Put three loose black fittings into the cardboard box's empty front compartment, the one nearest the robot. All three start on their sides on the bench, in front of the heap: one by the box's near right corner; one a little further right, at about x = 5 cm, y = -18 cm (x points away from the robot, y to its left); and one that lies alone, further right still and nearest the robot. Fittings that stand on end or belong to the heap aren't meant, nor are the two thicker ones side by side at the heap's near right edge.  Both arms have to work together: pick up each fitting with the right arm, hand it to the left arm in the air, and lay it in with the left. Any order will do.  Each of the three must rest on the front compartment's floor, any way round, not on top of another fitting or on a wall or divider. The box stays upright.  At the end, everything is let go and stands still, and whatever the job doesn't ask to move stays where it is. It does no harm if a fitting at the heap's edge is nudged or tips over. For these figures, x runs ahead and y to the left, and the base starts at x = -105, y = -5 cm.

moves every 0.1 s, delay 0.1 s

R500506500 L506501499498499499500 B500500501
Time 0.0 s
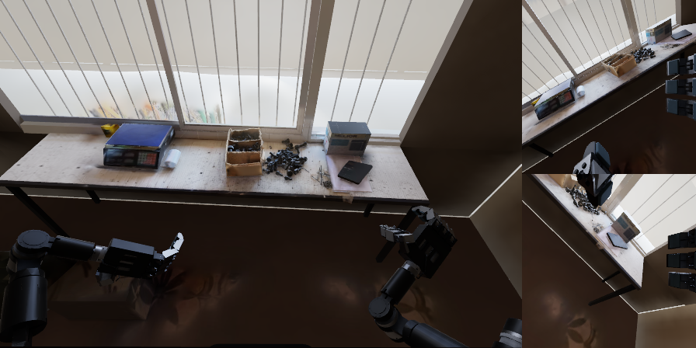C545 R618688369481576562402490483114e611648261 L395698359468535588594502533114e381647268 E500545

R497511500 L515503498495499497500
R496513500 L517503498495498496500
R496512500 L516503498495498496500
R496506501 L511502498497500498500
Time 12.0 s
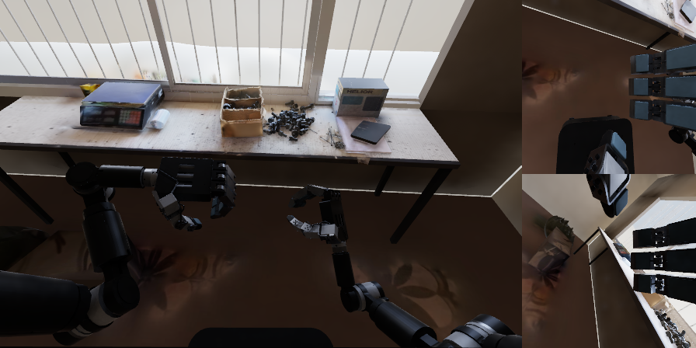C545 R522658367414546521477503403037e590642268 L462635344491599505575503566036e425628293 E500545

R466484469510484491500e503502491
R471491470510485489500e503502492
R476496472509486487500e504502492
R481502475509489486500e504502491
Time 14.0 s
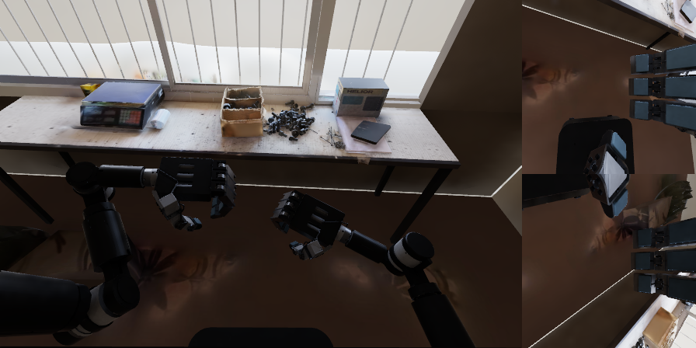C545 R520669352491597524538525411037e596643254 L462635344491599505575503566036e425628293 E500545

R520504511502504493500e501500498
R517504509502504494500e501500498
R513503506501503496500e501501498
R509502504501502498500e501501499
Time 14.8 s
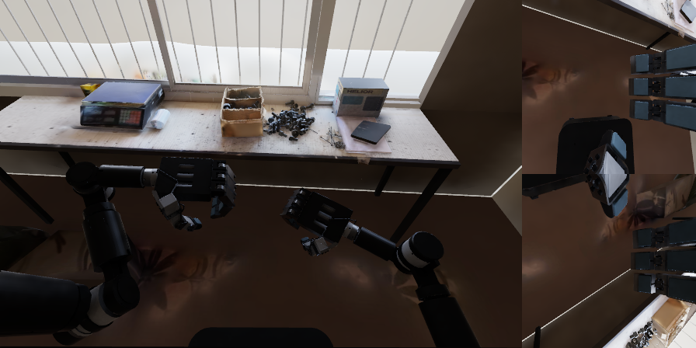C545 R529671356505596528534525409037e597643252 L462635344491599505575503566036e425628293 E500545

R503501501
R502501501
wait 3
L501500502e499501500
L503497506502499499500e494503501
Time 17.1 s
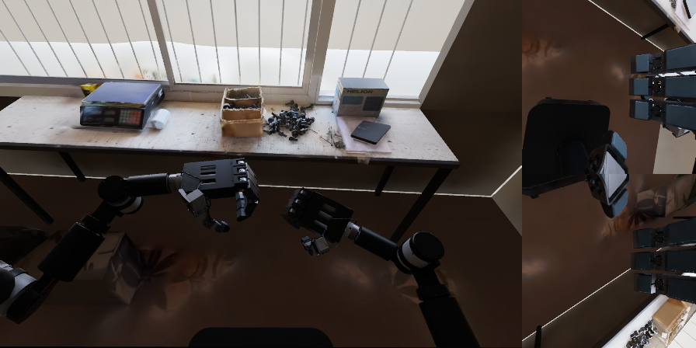C545 R530671357505596528534525409037e597643252 L479636342506599484570507571036e376633294 E500545

L500503499e496499500
hold
hold
hold
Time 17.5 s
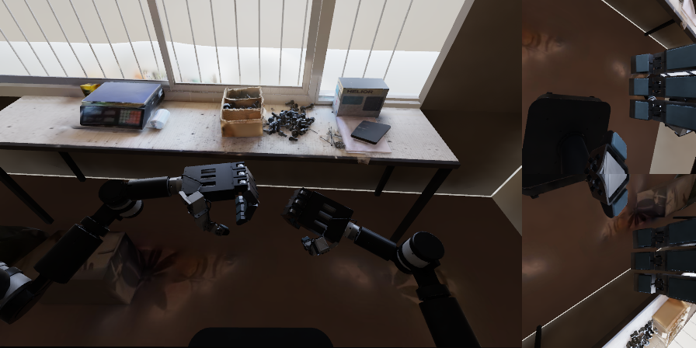C545 R530671357505596528534525409037e597643253 L479637341506598481570509571036e373632294 E500545

hold
B504503498
B509505496
B513508495
B516510494
B516511493
B516511492
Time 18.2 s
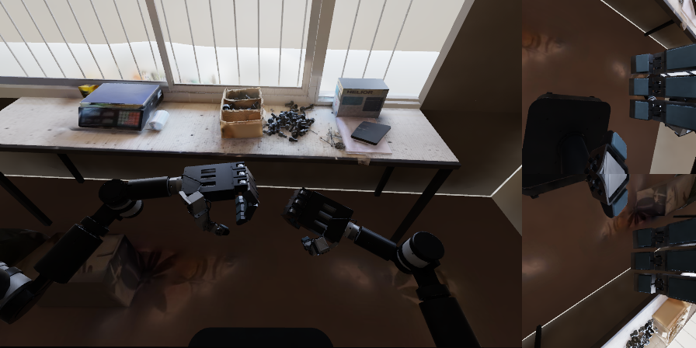C545 R536673356505596528534525409037e603645252 L485639340506598481570509571036e380634292 E500545

B516511492
B517511492
B517511492
B517511492
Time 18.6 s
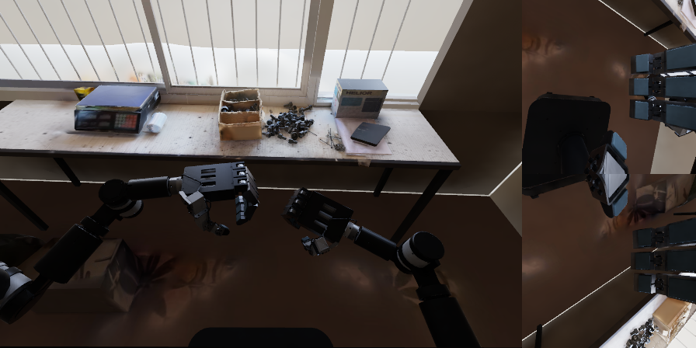C545 R532672358506596528533525409037e598645253 L482639343506598481571509570036e375634297 E500545

B517511492
B516511492
B516511492
B516511492
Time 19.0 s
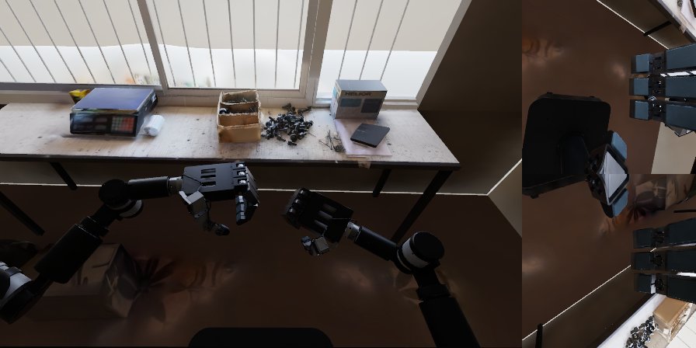C545 R534674356505596528534525409037e601646252 L484640341506598481570509571036e378635293 E500545

B516511492
B517511492
B517511492
B517511492
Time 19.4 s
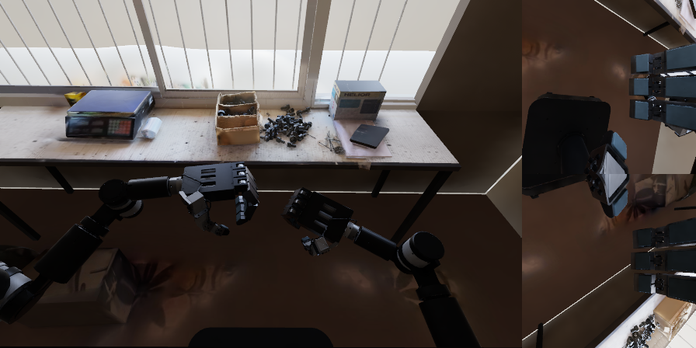C546 R532676354505596528534525409037e599648250 L481642339506598481570509571036e375637292 E500545

B516511492
B516511492
B516511492
B516511492
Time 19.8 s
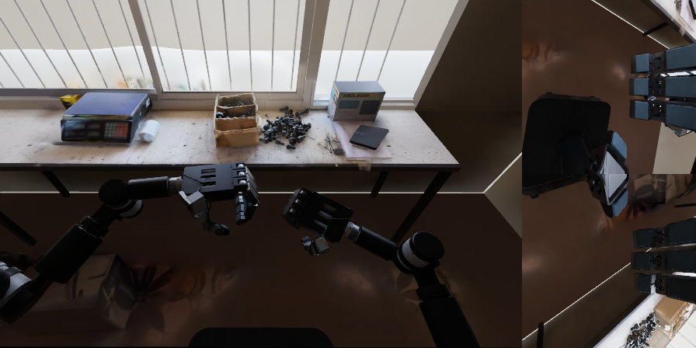C545 R528673361505596528534525409037e596645257 L477639345506598481570509571036e372634298 E500545

B517511492
B517511492
B517511492
B516511492
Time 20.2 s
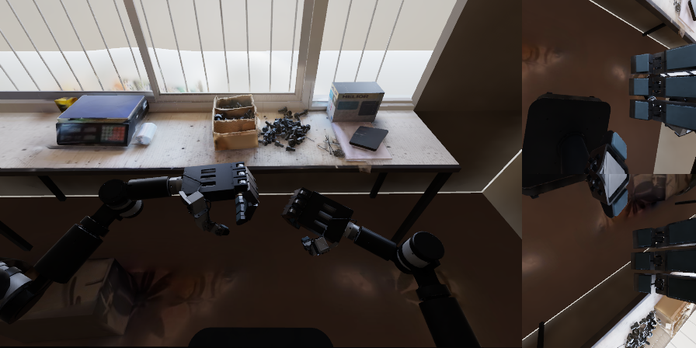C545 R533672359505596528534525409037e600645255 L482639343506598481570509571036e376634296 E500545

B516511492
B516511492
B516511492
B516511492
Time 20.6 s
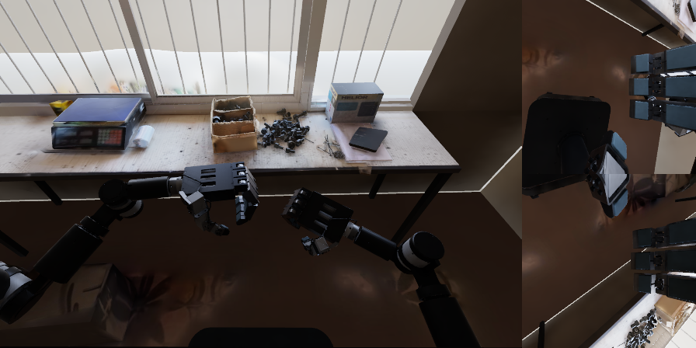C545 R530675360506596528532525409037e596647255 L480641345506598481571509570036e373636300 E500545

B516511492
B516511492
B517510492
B517511492
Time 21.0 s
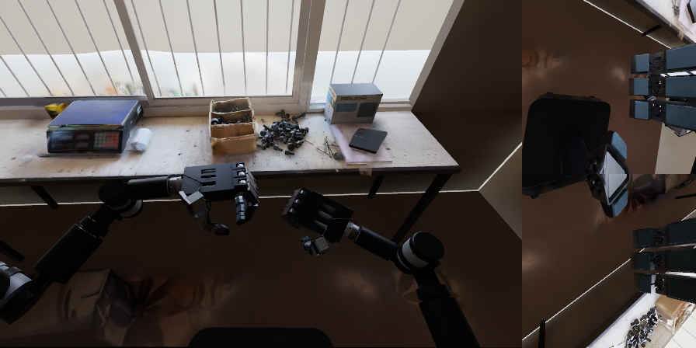C544 R532672358505596528535525409037e601644255 L482638342506598481569509571036e377633294 E500545

B517511492
B516511492
B516511492
B516511492
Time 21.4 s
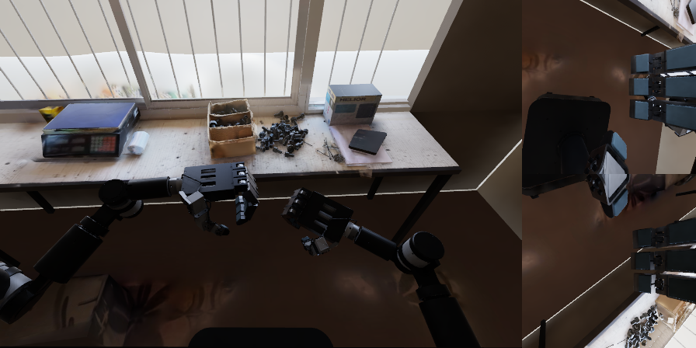C545 R536673355505596528534525409037e603646251 L485640339506598481570509571036e379635292 E500545

B516511492
B516511492
B516511492
B516511492
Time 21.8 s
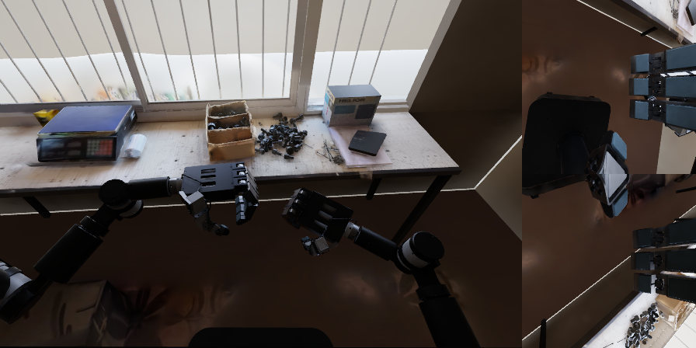C546 R534675355505596528533525409037e601647251 L484641340506598481570509570036e378636294 E500545

B517511492
B517511492
B517511492
B516511492
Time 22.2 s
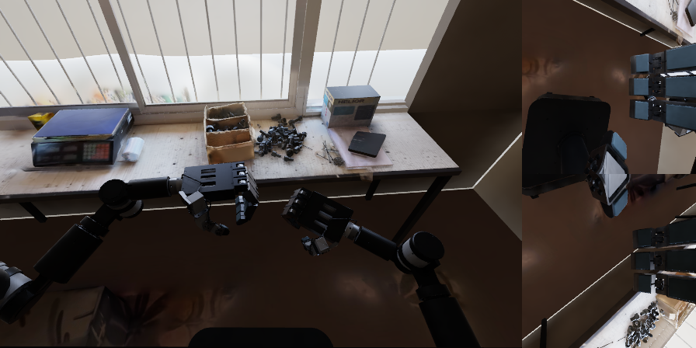C545 R532674359505596528534525409037e599647255 L481641344506598481570509571036e375636297 E500545

B516511492
B516511492
B516511492
B516511492
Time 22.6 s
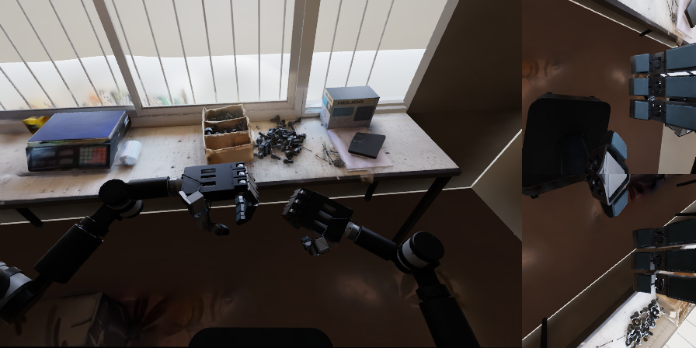C545 R529675363505596528534525409037e597647259 L479641348506598481570509571036e373636301 E500545

B516511492
B516511492
B516511492
B516511492
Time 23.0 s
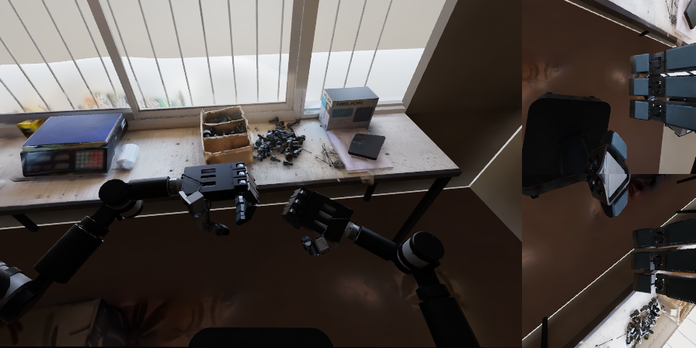C545 R534672353505596528534525409037e602644249 L484639337506598481570509571036e378633289 E500545

B516511492
B516511492
B517511492
B517511492
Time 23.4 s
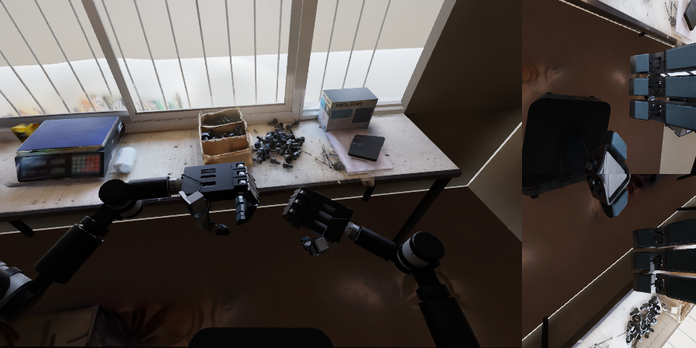C545 R534672361505596528536525410037e604644259 L484638345506598481568509572036e379633295 E500545

B517511492
B516511492
B516511492
B516511492
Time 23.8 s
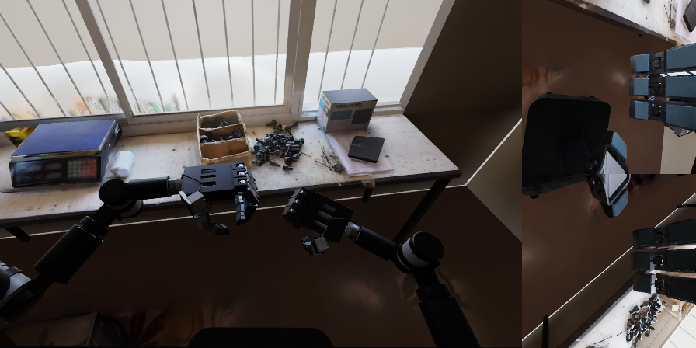C545 R532672358505596528535525410037e600644254 L482639342506598481569509572036e376634293 E500545

B516511492
B516511492
B516511492
B516511492
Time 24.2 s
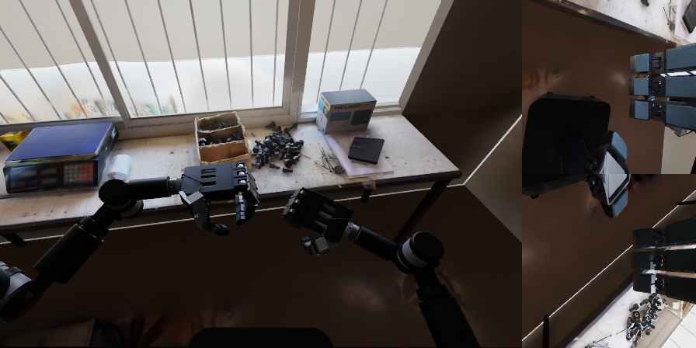C545 R533672360505596528534525409037e600644256 L483638345506598481570509571036e377633297 E500545

B516511493
B516511492
B516511492
B516511492
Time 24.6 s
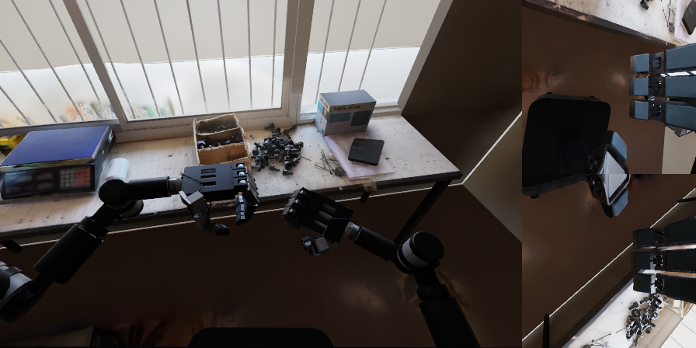C545 R531673361505596528534525409037e599645257 L481639345506598481570509571036e375634298 E500545

B516511492
B516511492
B516511492
B516511492
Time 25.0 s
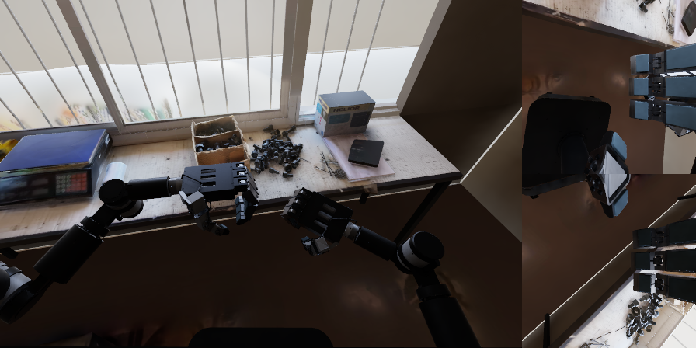C545 R532673360505596528534525409037e600646256 L482640344506598481570509571036e376635297 E500545

B516511492
B516511492
B516511492
B516511492
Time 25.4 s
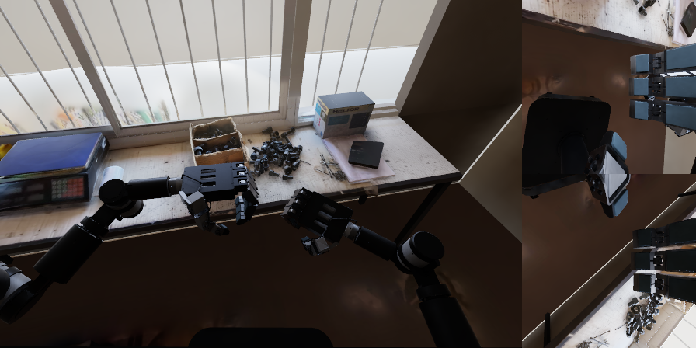C545 R531673357505596528534525409037e599645253 L481639342506598481570509571036e375634294 E500545

B516511492
B516511492
B516511492
B516511492
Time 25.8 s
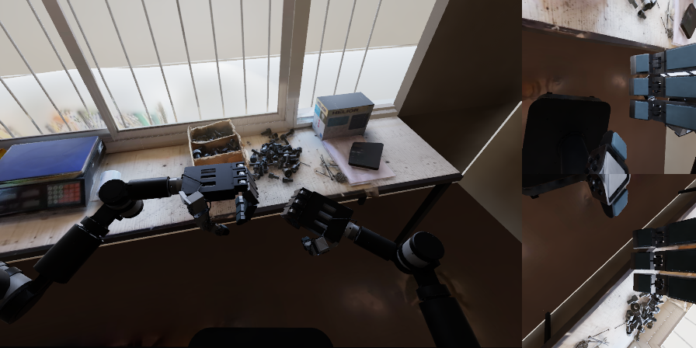C545 R530672359505596528534525409037e598644255 L480638343506598481569509571036e374633295 E500545

B516511492
B516511492
B516511492
B516511492
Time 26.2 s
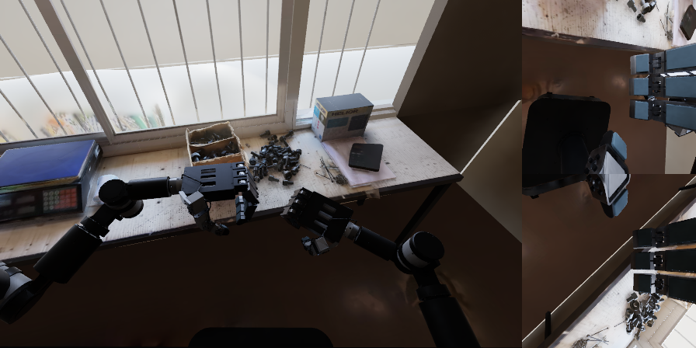C545 R528676358505596528534525409037e596649254 L478643342506598481570509571036e372638295 E500545

B516511492
B516511492
B516512492
B516512492
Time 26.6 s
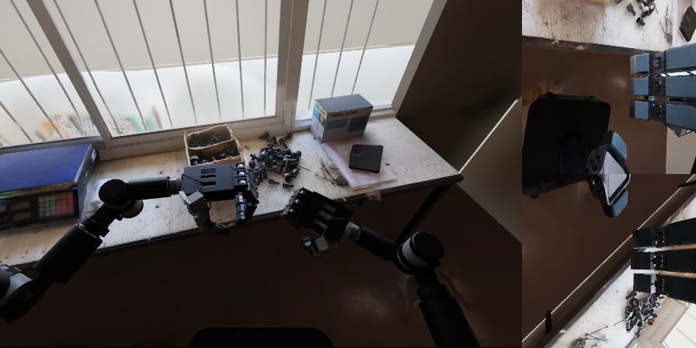C544 R531670359505596528534525409037e598642255 L480636343506598481570509571036e374631296 E500545

B516511492
B516511492
B516511492
B516511492
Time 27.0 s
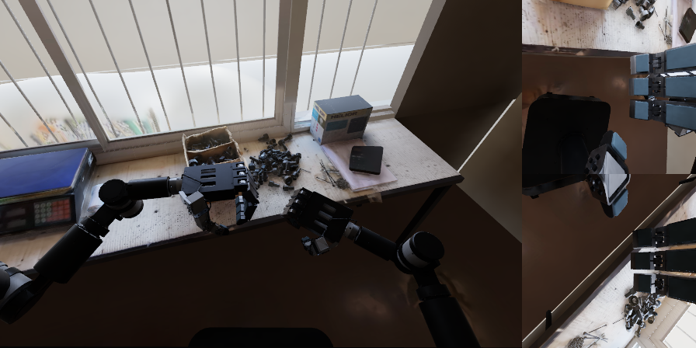C545 R531672359505596528536525410037e601644256 L481638342506598481569509572036e376633293 E500545

B516511492
B516511492
B516511492
B516511492
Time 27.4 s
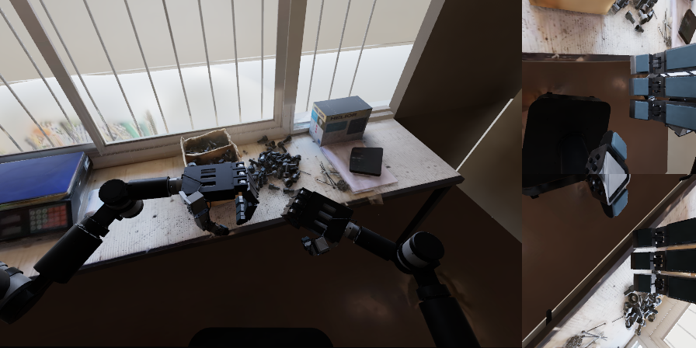C545 R533675358505596528535525410037e602647254 L483641341506598481569509572036e377636293 E500545

B516511492
B516511492
B516511492
B516511492
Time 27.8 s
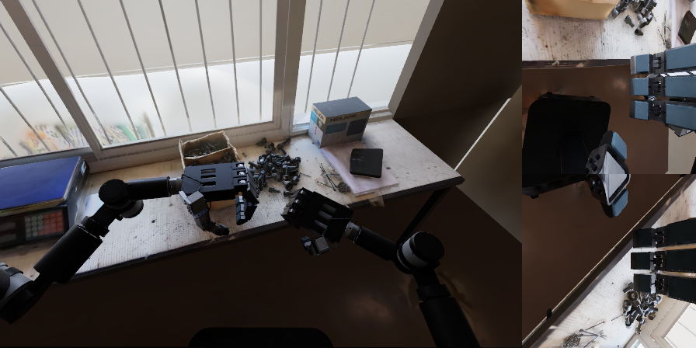C546 R533675355505596528534525409037e600647251 L483641340506598481570509571036e377636293 E500545

B516511492
B516511492
B516511492
B516511492
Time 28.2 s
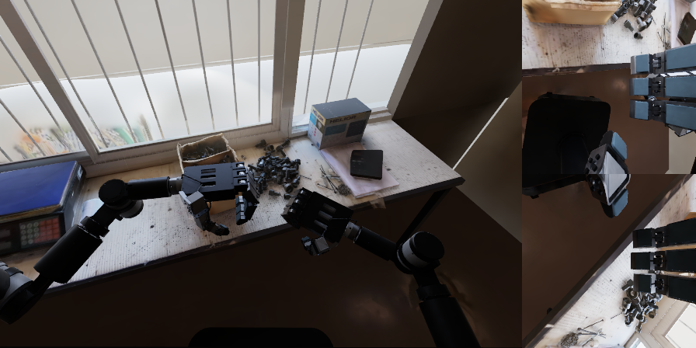C545 R534673360505596528534525409037e602645256 L484639344506598481570509571036e378634296 E500545

B516512492
B516512492
B516511492
B516511492
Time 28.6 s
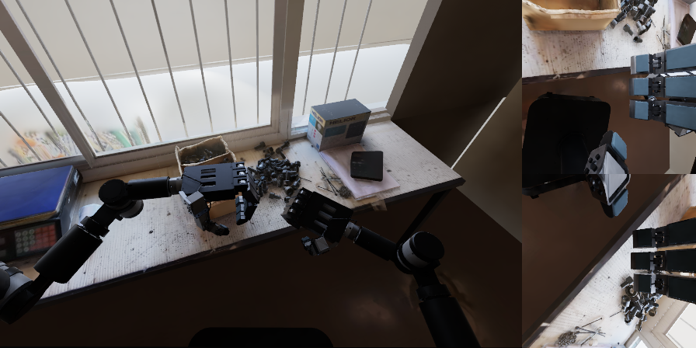C545 R532674359505596528535525410037e601646255 L482640343506598481569509572036e377635294 E500545

B516511492
B516511492
B516511493
B516511492
